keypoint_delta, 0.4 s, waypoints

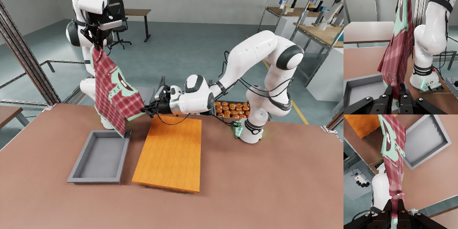R -307 248 685, -30 93 22, -60 0 -80, 12. L -144 543 621, -87 39 31, 33 -3 94, 13. Camera 937, 0 68 73, 100 0 0

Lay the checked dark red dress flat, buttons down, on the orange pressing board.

R500500500494500491507500509 L503499501496500487504500512
